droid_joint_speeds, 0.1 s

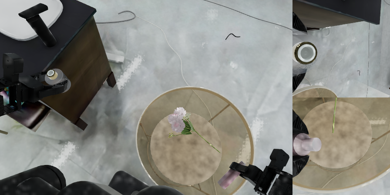R joints -11 -50 26 -92 -106 58 -37, 350 -271 97, 14 28 -95, -11 -95 -29, 39. L joints 66 33 67 -133 61 43 -19, 274 512 343, 76 -9 -65, -5 -100 8, 65. Camera 142 65 989, 33 18 -93, 48 -87 0

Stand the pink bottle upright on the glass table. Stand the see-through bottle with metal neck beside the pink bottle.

[0.52, -0.42, -0.10, -0.52, 1.20, -0.63, 1.49, 1.00, -0.05, 0.06, -0.59, -0.24, -0.22, -0.17, 0.11, 0.75]
